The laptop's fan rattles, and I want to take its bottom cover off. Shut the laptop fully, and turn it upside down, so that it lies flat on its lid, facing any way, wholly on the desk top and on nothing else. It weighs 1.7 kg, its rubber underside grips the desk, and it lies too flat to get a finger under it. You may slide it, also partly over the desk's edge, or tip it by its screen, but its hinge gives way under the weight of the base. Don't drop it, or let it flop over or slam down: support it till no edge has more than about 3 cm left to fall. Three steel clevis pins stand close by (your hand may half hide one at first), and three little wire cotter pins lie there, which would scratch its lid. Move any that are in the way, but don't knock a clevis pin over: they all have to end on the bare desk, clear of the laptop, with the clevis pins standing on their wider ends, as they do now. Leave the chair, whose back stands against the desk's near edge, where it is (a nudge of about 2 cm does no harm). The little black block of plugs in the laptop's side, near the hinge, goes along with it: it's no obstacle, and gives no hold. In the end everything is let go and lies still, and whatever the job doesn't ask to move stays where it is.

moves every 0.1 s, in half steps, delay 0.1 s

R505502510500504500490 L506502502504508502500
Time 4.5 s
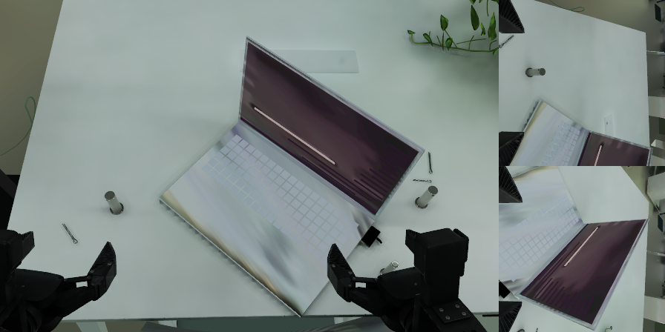C562 R550662309481558579597501523108e590647191 L444663307510557581599499488109e423651185

R509504517500510500490 L512502505506514506500
R514504529502516500474 L520512502509524509495
R517504537502518500478e502508532 L529510506513530511495e398432478
R517504539502520500468e509506537 L528520500511532513494e403430487
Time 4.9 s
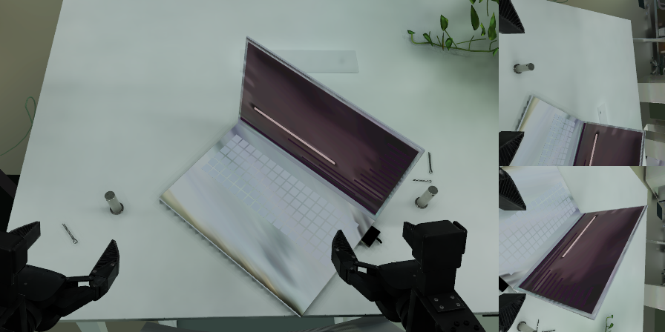C562 R553663313488557581599501514090e587650194 L447662309518551584597504477107e412644182

R519506541502520498477 L528518502511534513500
R513506539502518500468 L528518502511534513495
R515504539502518502477e487512535 L526516504511532513500
R517504539502520502468e491510537 L526514504511532511495
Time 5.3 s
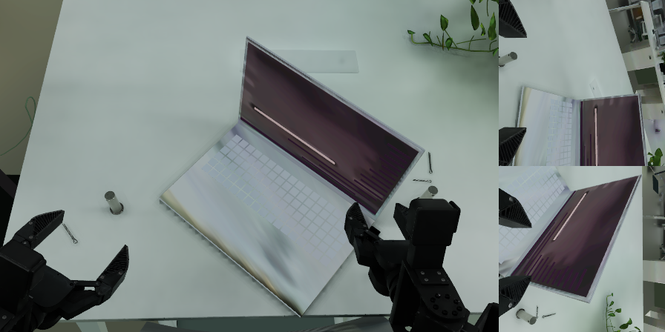C562 R558664320501556583600500499055e586652201 L453663311533545583588517455101e397633182

R519506539502520500478 L527512506513532511500
R515506537502518500469 L523512506513528511495
R510504531500514500478 L520512504511524509500
R508502525500512500485e502502528 L516508505509520507500
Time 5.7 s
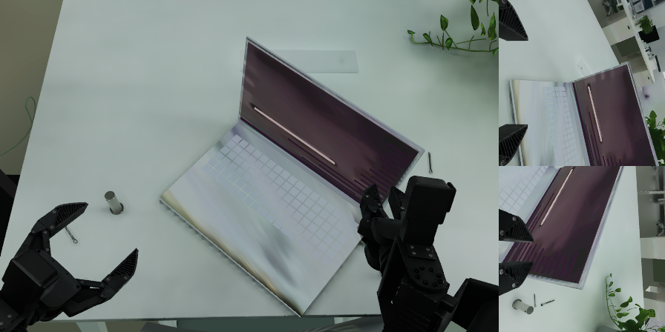C562 R562665327512556582599499485020e583654207 L458665312548540578575528440096e390627186

R505498516502506500494e519496517 L508504503504510504500
R505502512502504500488 L508502503504512504500
R505502510500504500489 L512502503506516506500
R505502512500506500495 L511506507509516507500
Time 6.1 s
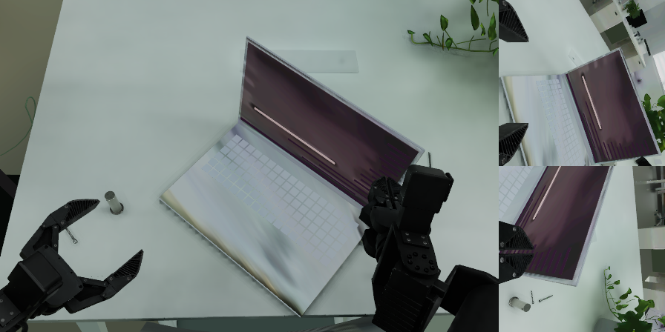C562 R563666331517555582598500480003e583655210 L461666313554539574567533434095e387626190

R505500512e511496515 L512504505506514506500
R502502506e521494510 L512504505506514506495
L512502505506516506495
L508504503504510504500
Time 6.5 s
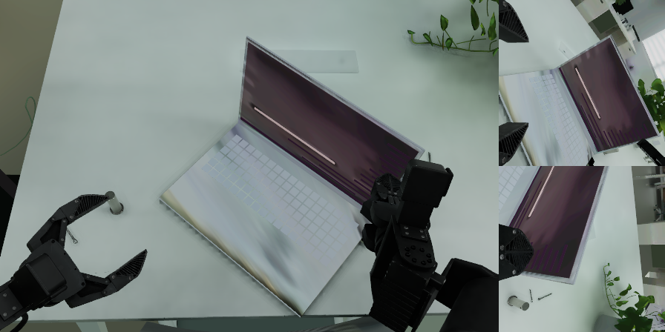C562 R564666332518555582598500478000e584654212 L463666314561537570558540429093e386625193

hold
hold
hold
hold
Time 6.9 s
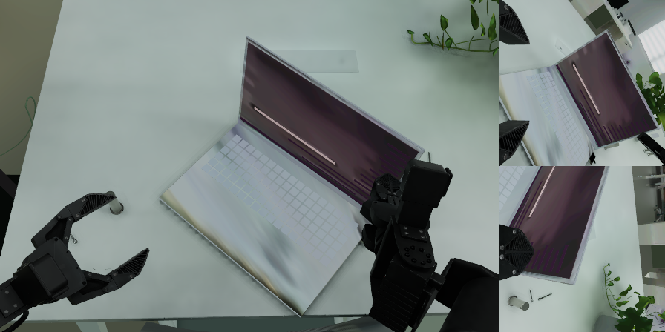C562 R564666332518555581598500478000e585654212 L464667314562537569555541428090e385625195

R507500512 L502502502502504502500
R516502521 L506504504504508504500
R527502534 L512508505506514506500
R533502542 L519510507509520507500
R540502549 L521512508509520507500
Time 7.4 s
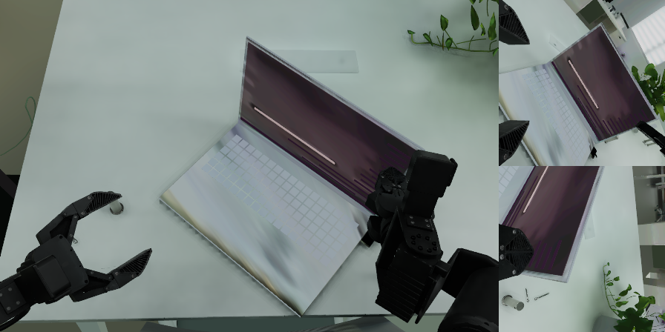C562 R567667337518555581598500478000e586653215 L466668314566537565548546425090e385626198

R544504553 L521512510511520507500
R550508554 L521512510511522507494
R552512554 L521512510511522507494
R550518552 L521512512511522507494
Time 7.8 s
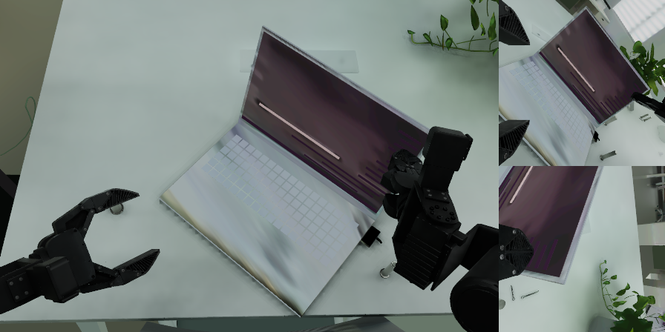C562 R573669346517556581598500479000e589652221 L470670316573536558535552422089e386628203

R550522550 L523512510511522507500
R544528547 L521510512511520507500
R542532545 L521510510511520507500
R533528534 L521510510511522507500
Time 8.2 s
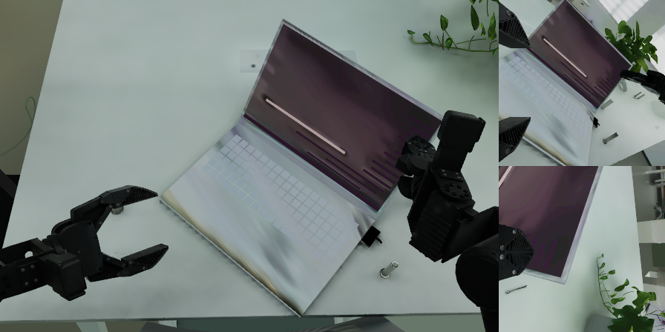C562 R583674357518555582598500478000e593649227 L475673317580537547518561423084e389633212

R524522524 L523512512511522507500
R515516517 L521510514511520507495
R513514513 L523510512511520507495
R511512511 L521510512511522507494
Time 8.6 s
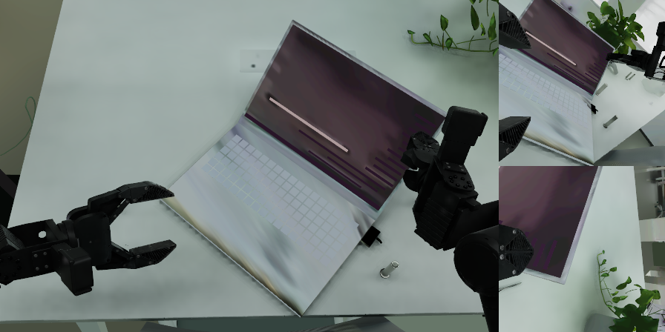C562 R587679361518555581598500478000e594648230 L479675319585538537502567426081e393636220

R511512511 L523510510511522507500
R515516513 L521510512511520509500
R519520515 L523510512511522507500
R521526518 L523510512511522507500
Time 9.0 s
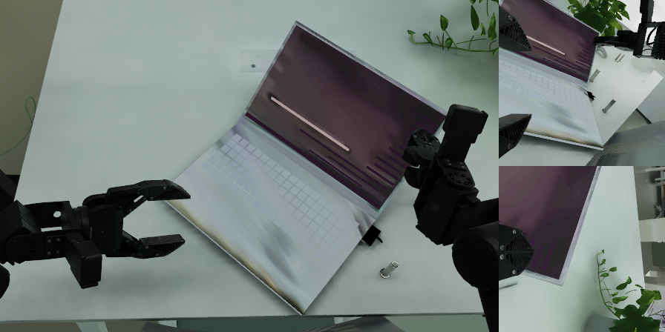C562 R589681364518555582598501478000e594648231 L484678320588541526486572432077e397638230

R524532520 L521512512511522507500
R526536522 L521510512511522507495
R524536520 L521510512509520507495
R517526511 L515504509506512506500
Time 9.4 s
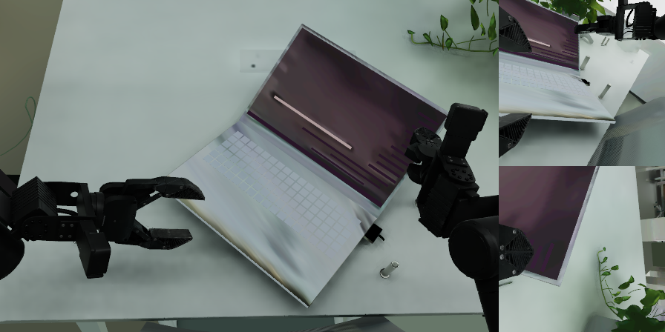C562 R592686369518554582598501478000e594647234 L488681322589544515472576441075e403638241

R515522507 L511504507504510504500
R515524507 L510506505504510504500
R513526507 L513506507504510504500
R510524505 L510504505504508504500
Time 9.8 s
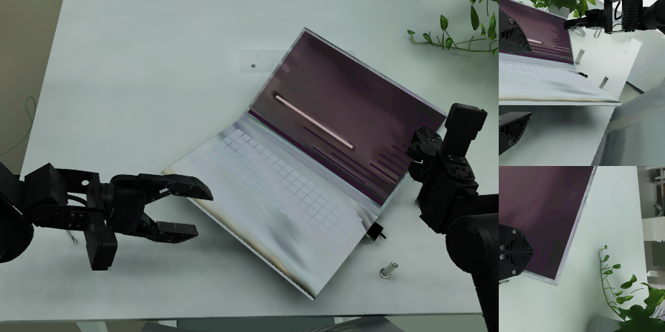C562 R594689371518554582598501478000e593647236 L490682323588546509465577446073e407637247

R508518499 L506502504502506502500
R506516500 L504500500
R506518500 L504502502502502502500
R506520500 L506502500502504502500
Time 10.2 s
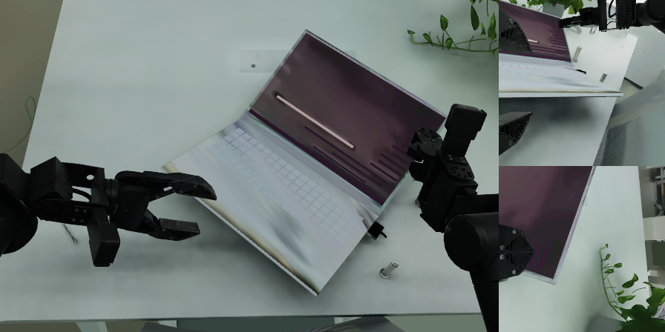C562 R595691372518554582598500478000e593647237 L491682324588547507463577449073e409637250

R506522502 L506500502502504500500
R506520500 L504500502502504500500
R504514498
R502512496
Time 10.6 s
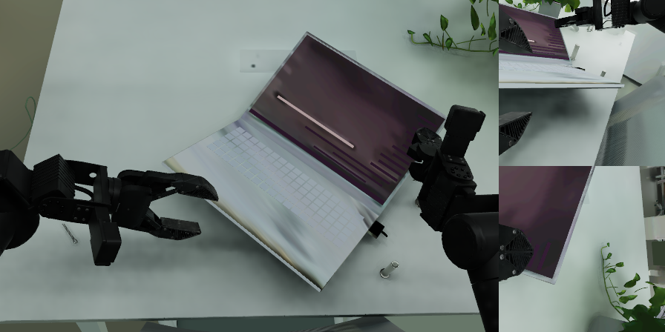C562 R596693373518554582598500478000e593646238 L492683324588548506461578451073e410636252

R502510496
R502510496
R502510496
R502510496
R502510494
R502510494
R502510494 L512506501
R502510494 L524512502
R502510494 L544520503500498500495
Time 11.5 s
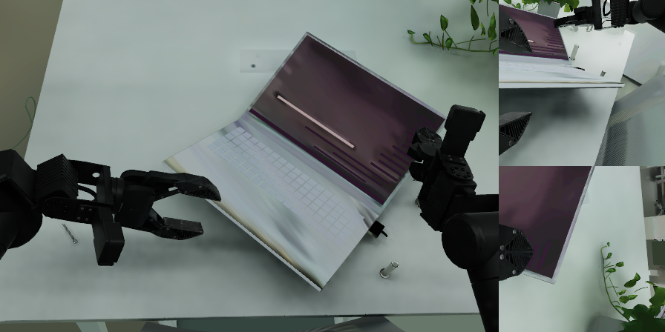C562 R596693374518554582598500478000e593646238 L494683324588548505461578451073e412637252

R502510494 L556528504500498500495
R502510494 L564530499500500500495
R502510494 L562532501
R499504492 L549516506498500500483
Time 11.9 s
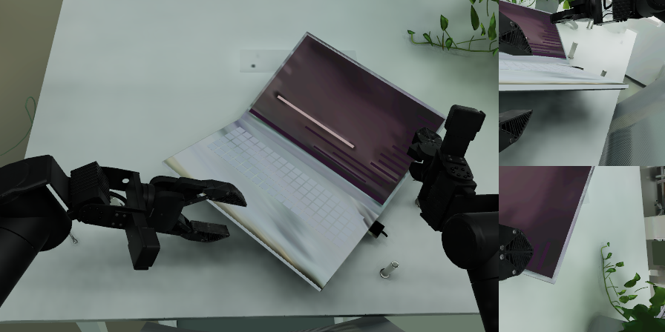C562 R596693374518554582598500478000e593646238 L505689324587548506461578451068e418639254

R499498488 L535502509498500500484
R496486478 L519486515500498500469
R496476468 L513478513500500500477
R491464465502488502514 L517460519502500496464
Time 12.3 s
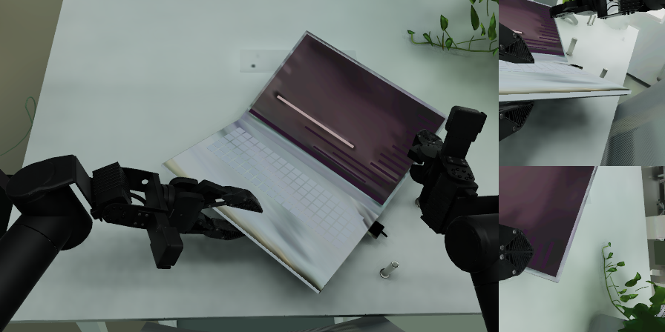C562 R596691371518555581598500478000e594646235 L511691325587550505459576450045e422640256

R489464459504478502507 L518456523502498496474
R495476454504476502506 L518458523502498498469
R491482457506474502500 L516460521502500498480
R493484458506474502500 L504470506500500500483
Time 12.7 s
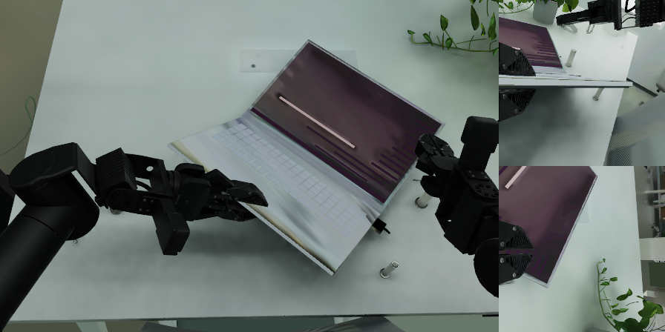C562 R593684363504552585600503493006e602644226 L514683329588548506461577450017e422639257

R493484456504474502500 L494478494498500502484
R493484456504474502506 L474482470496502504485
R493484458504474502506 L460484453496500504486
R493486458504476504508 L453490441496500504490
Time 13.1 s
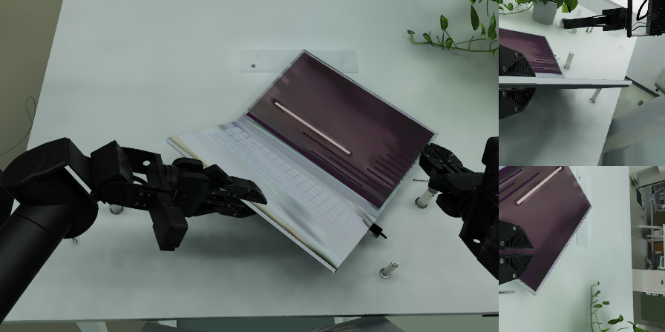C562 R590680356486548587599505513008e611638217 L512679326587550505460576449015e419639254

R493484460504478504505 L453492439494502502490
R496492472502486500500 L467494458
R496490472502484500500 L467496458498500502490
R489484467504476504500 L460492449498500504490
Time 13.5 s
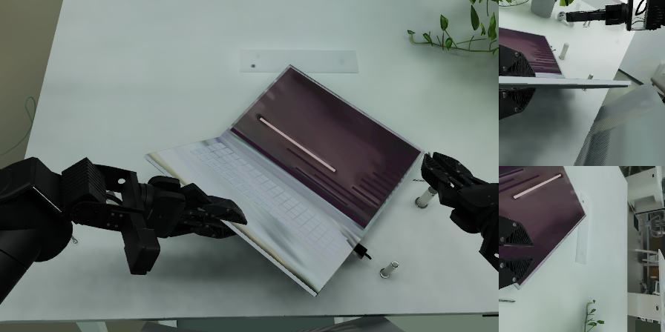C562 R588677349473545585596506527014e616632211 L504678317586551504458574447015e409640245

R498490476502486500500 L469494460
R500494474502486500507 L481496463498496502490
R489484467504478502507 L487496455496490500490
R495484462504476502508 L491496436496480502490
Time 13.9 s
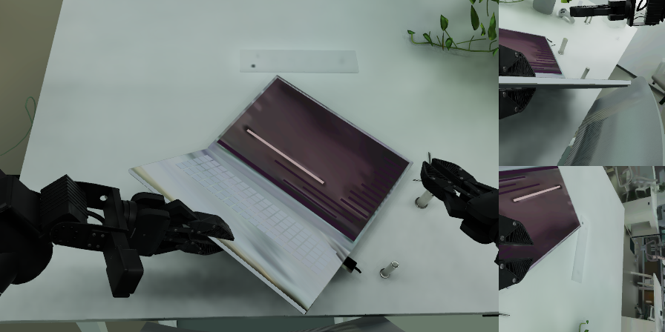C562 R586674345462543582592507538016e618629207 L499677310585553505458573445015e403640238

R495486462504476502505 L498496426496474502490
R500492474504486500500 L501496440498484500490
R498492474504486500500 L507494439496484500490
R489486467504478504500 L513492431496476500490
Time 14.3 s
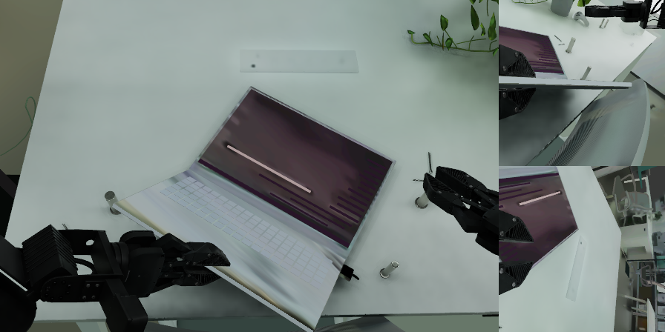C562 R584670338448539576584507554024e621625204 L498676299582554518467571438015e394638220

R498492476502486502500 L511494439496484500490e475480440
R500494478502488500507 L516494441496484498490e484482447
R494488474502482502507 L518492441496480500490
R496490476502484502505 L521492438494484498490
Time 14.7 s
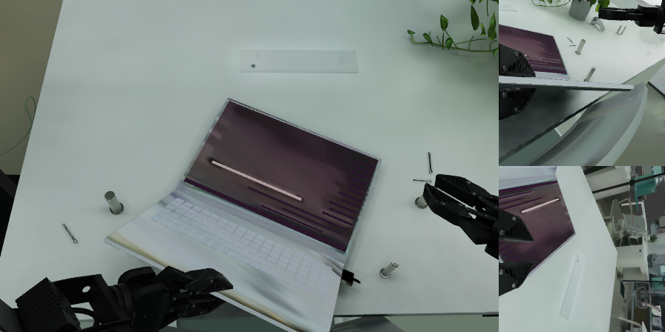C562 R582667332438535570576507564027e622623202 L499676289577556531477570432016e391635208

R496490480504486500505 L520490448494488498490
R496492480502488500500 L521490458494488498490
R499494484502490500500 L519490464494490498490
R499494486502492500500 L518490469494494498490
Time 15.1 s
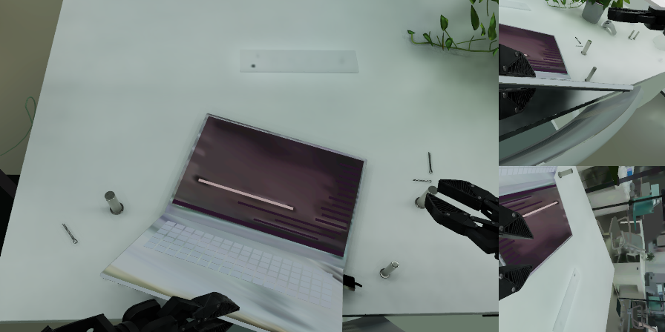C562 R581665328431533564570507571033e622621202 L502675282573557538484568428016e392635199

R499498488502492500500 L516492473496496498490
R499498492 L514494477
R500500494500496500500 L515492481494496496490
R497496492 L517488483492496497490
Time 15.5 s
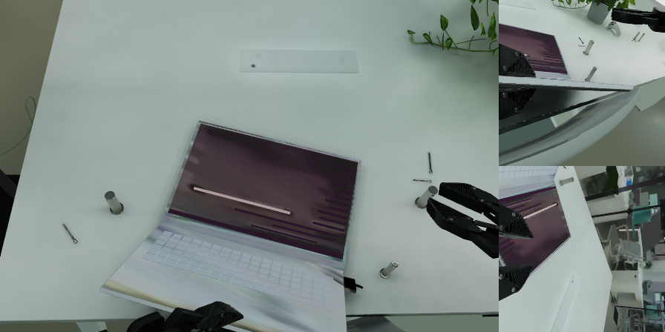C562 R580664326428532561566506575033e623621202 L503674279571558540487567426016e394636196

R497496492500496500500 L517486483492496499490
R497496490500494502500 L517486483494496498490
R500498494 L513490485
L511494487
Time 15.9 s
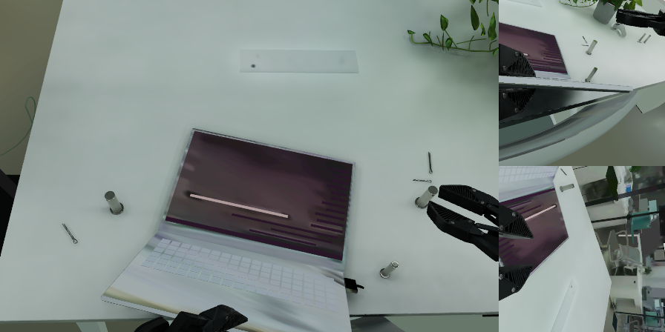C562 R580664325426532559564506577033e623620202 L505673278569560541491564424016e397638194

L509494489
L509494491
L509494491
L509494489
L509494489
L509494491
R496498496502496500500 L510488499494502498490
R491496493502494500500 L511480509488502501490
R483496483504486500506 L514468529480504504490
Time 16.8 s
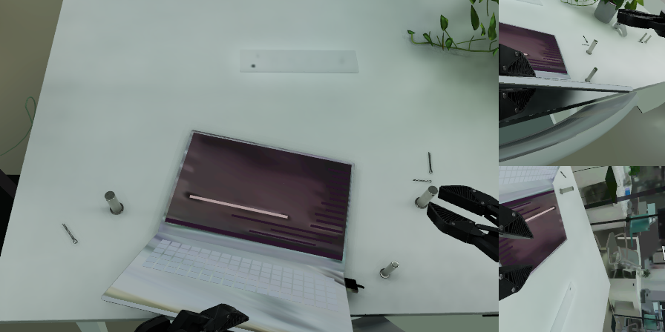C562 R579663324425531558562506578033e623621202 L505672279568561540491562422016e399640196

R476494474506480502506 L515460545474504504490
R487498483502488502500 L513466537486502501490
R485496483502488502505 L513468545488502501490
R476492476504482502500 L514468553478502504484
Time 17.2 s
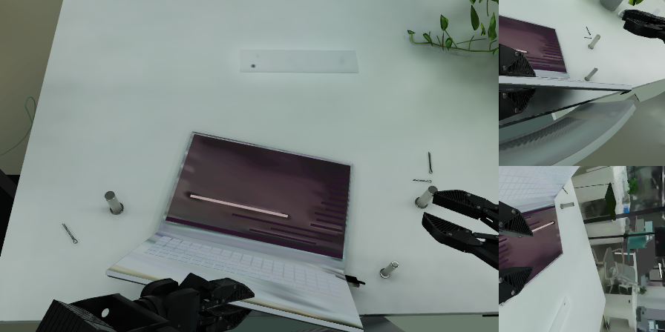C562 R576662320418528550554505584039e623621203 L507667285567569529487549414016e407648209

R483494481504486502500 L512472549484500503484
R483494481504486502505 L512476553484500503484
R476494476504480502500 L511478561478502506490
R483496481504486502500 L508482552484502503490
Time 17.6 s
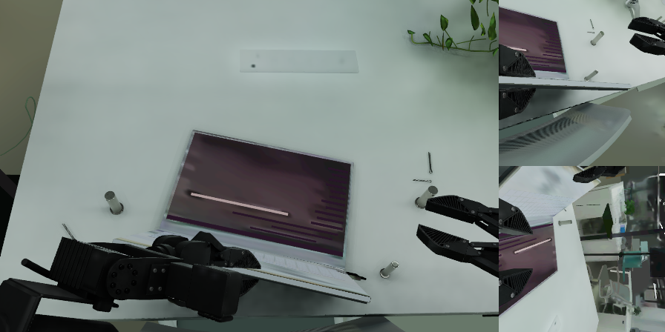C562 R571660315412525541543503590044e623621204 L509662295565574518485535408016e416651227

R483494483504486502505 L508486554482500505490
R478494476504482502500 L509488560476498506490e518460601
R483496481504486502500 L508490554480498505490e505456590
R487496487504490502505 L505494546486498505490
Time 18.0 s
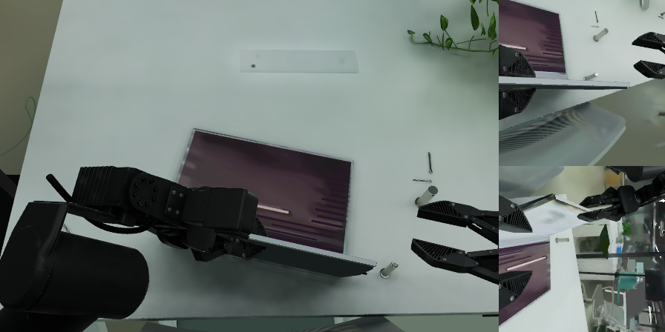C562 R567659311408523532533501594049e623622206 L511660304563577506483522404015e421647244

R487498487502490502500 L505496542486498505490
R487498489502490500500 L505498540486498503490e502462552
R491498491502492500500 L503498534490498503490e492460547
R493498492502494500500 L500500526492498505490
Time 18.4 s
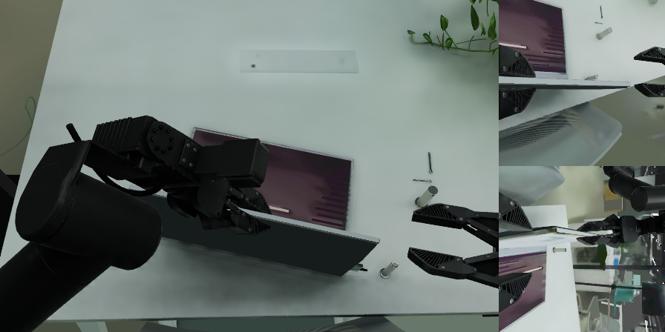C562 R564658308405521524525499597053e622623208 L512659311561579497483509402015e423640256

R496500494 L500500522
R496500494502496500500 L500500520496498502490
R494500494 L499500518494498500490e490472523
R496500496500496500500 L500500520e486468525
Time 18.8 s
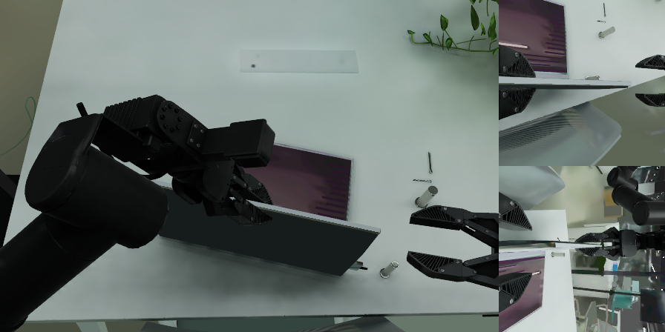C562 R563657307405521522522498598053e622623208 L513658314560580493482504402015e424636261

R496500496 L498500520496498502490
R496500496 L497502516
L497502512
L497500508e496490506
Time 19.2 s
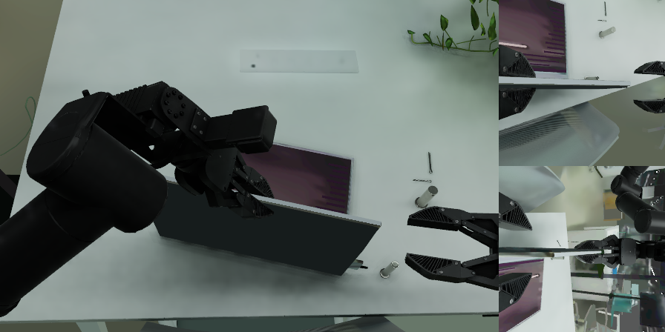C562 R563657306404521520520498598053e622623209 L513658316560580490482501402015e423632264

L497500508e494490506
L497502508
L496502506
L496500506
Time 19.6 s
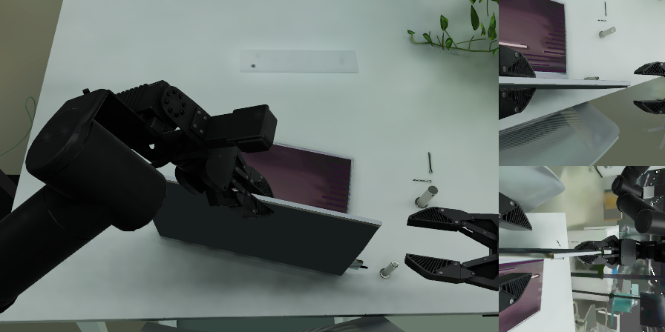C562 R562657306404521520520498598053e622623208 L513658316560580490482501402015e422631265

L496500506
L496500506
R488502503 L496500506500498502514
R474506506500498500500 L496500506
R450508508502498502489 L498498504500498500517
R435510511502498502489 L502496494498502500510
R436510507500498502473 L498488494498502500517e487482509
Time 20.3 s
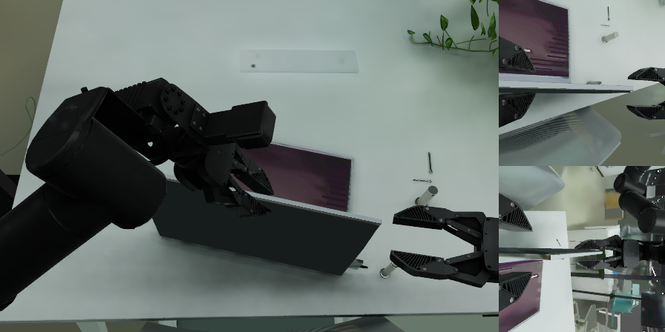C562 R558658307404521520520498598051e622624209 L513659318559580492484502401027e422631265

R446508508500498502478 L492484497498502500514e481478509
R467504515496498502472 L472464504502500500522
R482500521494500502482 L460450505500500500516
R493496519496500502489 L470458506500500500510
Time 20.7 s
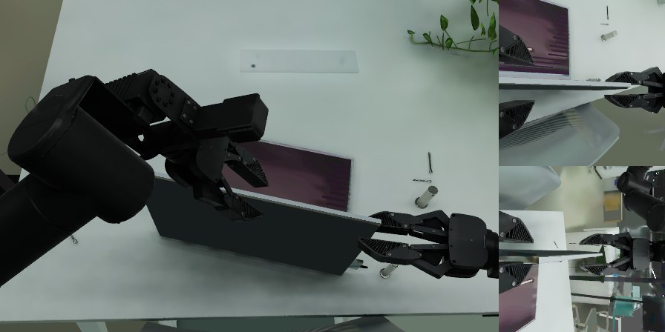C562 R547661309404521519519500598019e619628213 L509654318559580491483501401050e418627266

R502498532488500503493 L462466507502500500517
R506500548478500506495 L448468502500502500515e452464496
R506500550478500506495 L444468508500500500511e448460496
R506504554476500506495 L439478513502500502513
